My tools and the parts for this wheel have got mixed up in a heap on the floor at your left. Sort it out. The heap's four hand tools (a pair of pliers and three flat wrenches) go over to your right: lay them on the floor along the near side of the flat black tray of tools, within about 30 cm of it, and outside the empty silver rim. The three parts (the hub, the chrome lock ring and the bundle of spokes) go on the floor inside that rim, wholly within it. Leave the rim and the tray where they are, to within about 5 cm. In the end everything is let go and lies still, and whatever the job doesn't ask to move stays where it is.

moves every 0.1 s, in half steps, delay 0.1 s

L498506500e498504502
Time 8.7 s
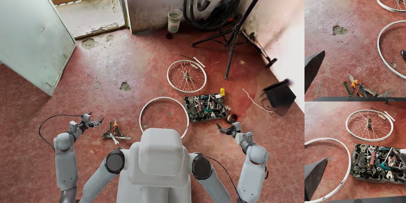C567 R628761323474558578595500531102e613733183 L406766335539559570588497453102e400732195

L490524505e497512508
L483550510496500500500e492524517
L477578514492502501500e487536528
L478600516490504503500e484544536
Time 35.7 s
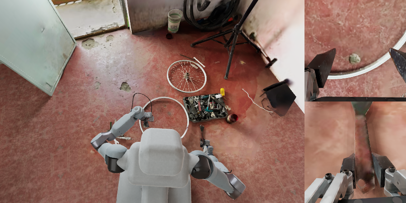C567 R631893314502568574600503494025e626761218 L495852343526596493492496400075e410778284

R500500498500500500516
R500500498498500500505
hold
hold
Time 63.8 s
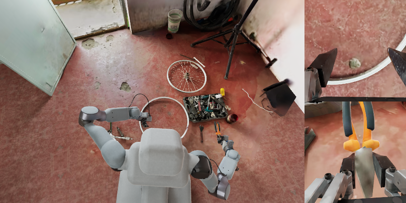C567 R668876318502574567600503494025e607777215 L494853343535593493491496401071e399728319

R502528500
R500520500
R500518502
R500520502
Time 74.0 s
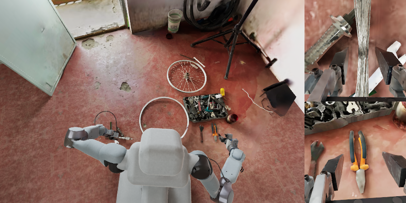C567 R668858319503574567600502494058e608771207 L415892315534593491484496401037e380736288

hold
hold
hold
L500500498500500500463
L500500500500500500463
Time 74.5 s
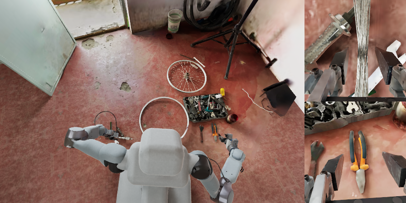C567 R668858319503574567600502494058e608771207 L415893315534593491484496401026e381737288

L500500500500500500475
L500500500500500500486
L500500500500500500486
L500500500500500500486
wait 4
L502470500
L502440500
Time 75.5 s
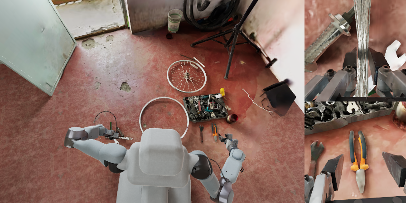C567 R668858319503574567600502494058e608771207 L415892315534593490484496401015e380735287

L517410508502506498490
L540396516502514498490
L561392522502518498490
L571394525504522496490
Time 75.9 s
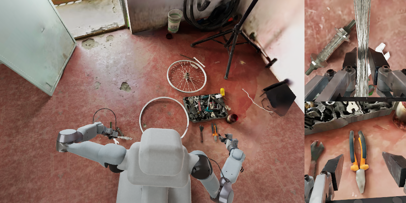C567 R668858319503574567600502494058e608771207 L417875314533594487478494403015e375725280

L571400523504522496490
L565404521502520498490
L540440516502512498490
L519476512504504498490
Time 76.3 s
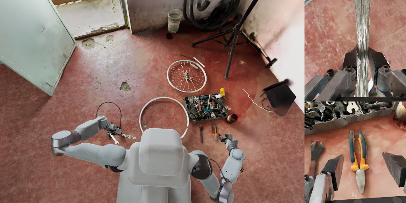C567 R668858319503574567600502494058e608771207 L430856318532593483464496407015e373719276

hold
hold
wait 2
L505502506e503504508
L522514520500502502490e509516527
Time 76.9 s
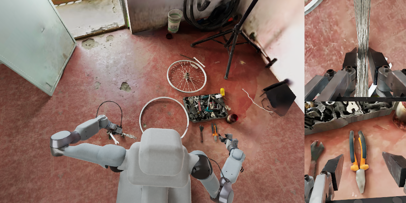C567 R668858319503574567600502494058e608771207 L430856318532593484464496407015e374719277

L548528539e518532556
L576538552500502502490e531546579
L595548560500502504490e544556596
L621554563500504504490e562566608
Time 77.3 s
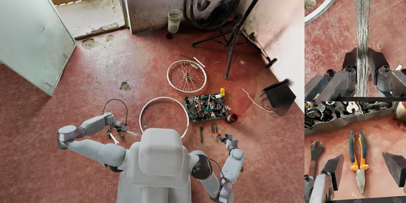C567 R668858319503574567600502494058e608771207 L443863328530594483463495407015e380727291

L644554563500504504490e580570612
L661550555503504506490e596572610
L674544546503504506490e612570603
L682536531502504504490e622566591
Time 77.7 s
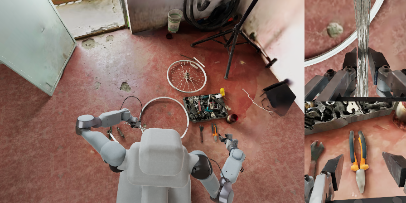C567 R668858319503574567600502494058e608771207 L471872338526595484461495408015e395739310

L681528519e627558577
L670518506502504504490e623550561
L650512496502504504490e616540546
L630504490e598530532
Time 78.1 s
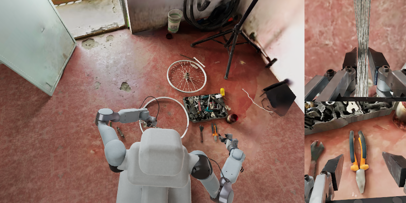C567 R668858319503574567600502494058e608771207 L506877341523596485459496409015e419750325

L593502490502500502490e575520520
L554500494e545512511
L522500498e519506504
hold
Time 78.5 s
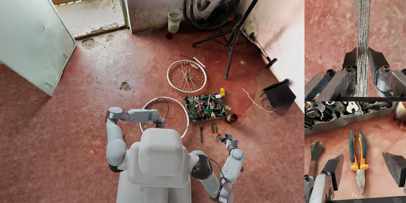C567 R668858319503574567600502494058e608771207 L523877339522597486458496409015e433754329

hold
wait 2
L502512500
L502524500
L500530498
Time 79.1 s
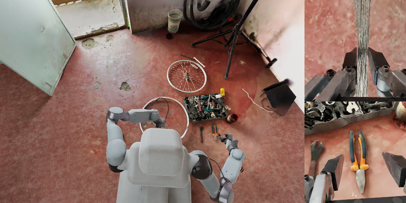C567 R668858319503574567600502494058e608771207 L524879340522597486458496409015e434755329

L498528498
L498524500
L500520500
L500518500
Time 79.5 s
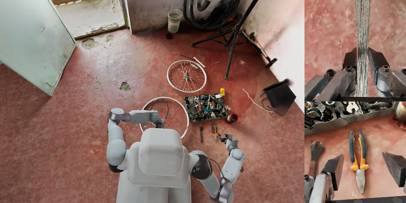C567 R668858319503574567600502494058e608771207 L523884340522597486459496409015e436758327

L500518498
L500518500
L500516500
L500514500
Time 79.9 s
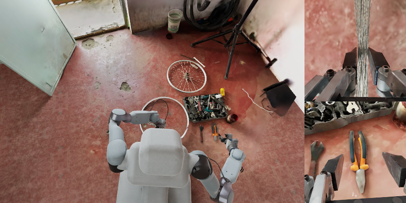C567 R668858319503574567600502494058e608771207 L523887339522597486459496409015e437759327

L500512498
L500512498
L500510500
L500508500
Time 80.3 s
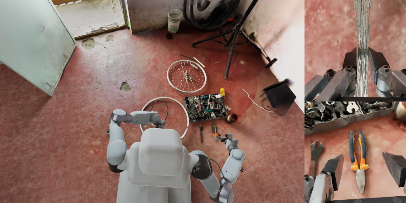C567 R668858319503574567600502494058e608771207 L523889339522597486459496409015e438760326

L500508500
L502510498
L502510498
L500510500
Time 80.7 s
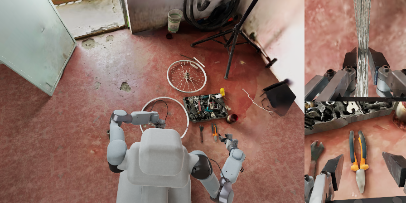C567 R668858319503574567600502494058e608771207 L523891339522597486459496409015e439761326

L500510500
L500510500
L502510498
L500510500
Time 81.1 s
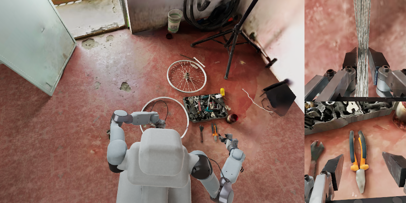C567 R668858319503574567600502494058e608771207 L523892339522597486459496409015e440762326

L500508500
L500504500
hold
hold
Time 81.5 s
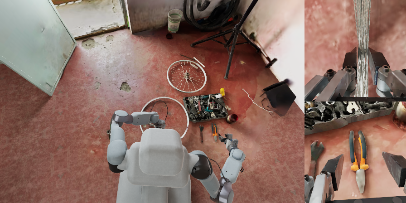C567 R668858319503574567600502494058e608771207 L523894340522597486459496409015e440762325

hold
L500500498500502500522
L500500498500502500522
L500500500500500500519
L500500500500500500505
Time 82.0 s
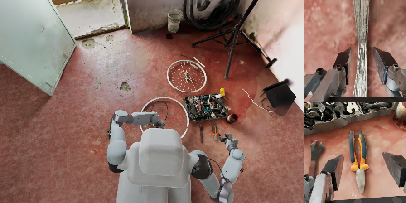C567 R668858319503574567600502494058e608771207 L524894339522596486458496409033e441762325

hold
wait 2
L498472500
L498446500
L488416503500494500500
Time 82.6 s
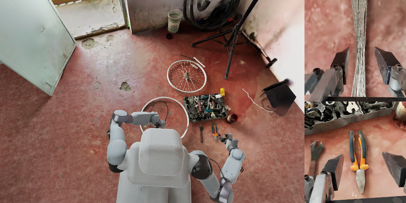C567 R668858319503574567600502494058e608771207 L523891339522597486458496409035e438761326

L478402500500488500500
L464400498500484498500
L459402494500480498500
L455406493500480498540
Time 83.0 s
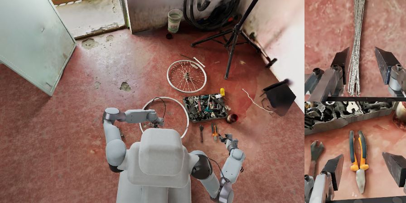C567 R668858319503574567600502494058e608771207 L516873339522597488468496405035e426752327

L459408492500482498540e426446486
L477444494500490498529e459462496
L494480499502498500510
L499500494
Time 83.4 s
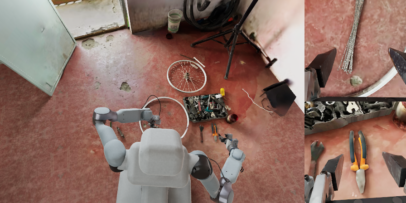C567 R668858319503574567600502494058e608771207 L510859339524597490478496403074e414745324

hold
hold
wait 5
L494502503500498498500e493500495
L477510513497496494500e476502482
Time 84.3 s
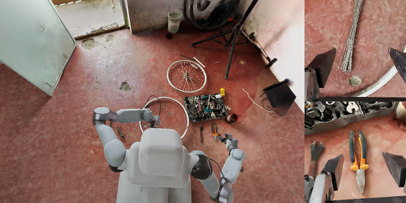C567 R668858319503574567600502494058e608771207 L510859338524597491478496403074e412745323

L450518523497490490500e456506464
L417528537497486490500e438506446
L386536540497484488500e426502431
L351540540499482490500e419496418
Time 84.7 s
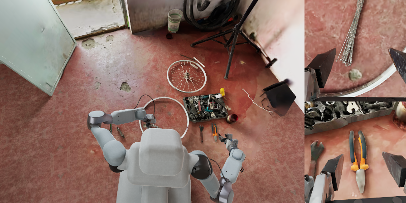C567 R668858319503574567600502494058e608771207 L496864343534594490484495401074e401745313

L310540530499482494500e413486405
L284532513500484496500e417474398
L260522498502486500500e420460396
L248510479502490504500e431450397
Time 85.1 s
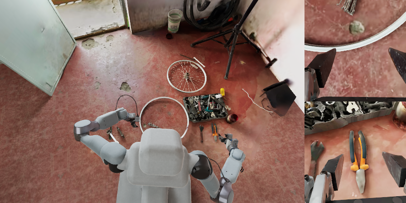C567 R668858319503574567600502494058e608771207 L461870346538592493493496400074e387741297

L246496461501494508500e441442404
L259480449501498510500e455438414
L283468445501500512500e464438425
L319464445499502512500e475444440
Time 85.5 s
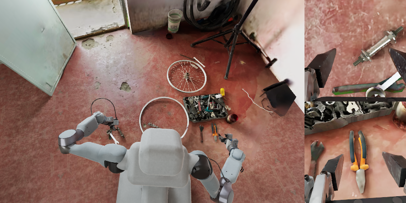C567 R668858319503574567600502494058e608771207 L413868337534594495495497400074e376730279

L369466456499502508500e485458457
L423478474e491474477
L467492489e497490490
L494498499
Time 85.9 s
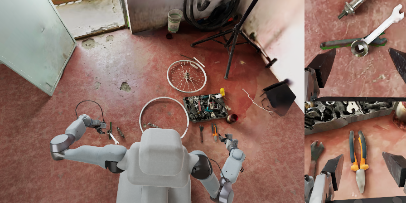C567 R668858319503574567600502494058e608771207 L389862329530595494495496400074e373722270

hold
hold
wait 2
L498512500500502500500
L498524500
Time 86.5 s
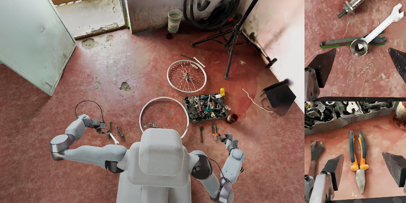C567 R668858319503574567600502494058e608771207 L389862329530595494494496400074e373723271

L498530500500504500500
L496532498500506498500
L496532498
L494528499
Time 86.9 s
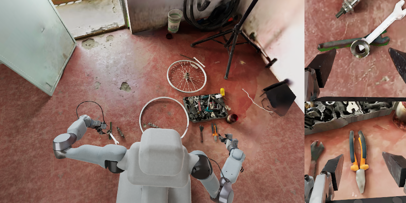C567 R668858319503574567600502494058e608771207 L389868329531595494491496400074e374727273

L496526498500504500495
L496530498500504498495
L496532498500504498500
L494532499
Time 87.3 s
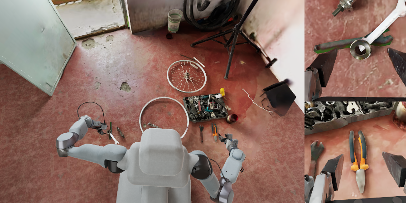C567 R668858319503574567600502494058e608771207 L389874329532595493488496401070e376732276

L494530499500504500500
L496528498
L496528498
L496526498
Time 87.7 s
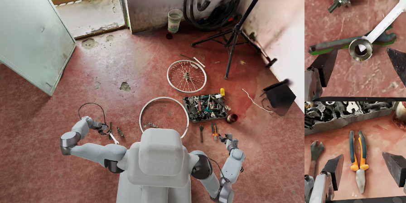C567 R668858319503574567600502494058e608771207 L388879330532595492487497401070e377736278

L498526498498502500500
L496522498
L496520500
L496518498
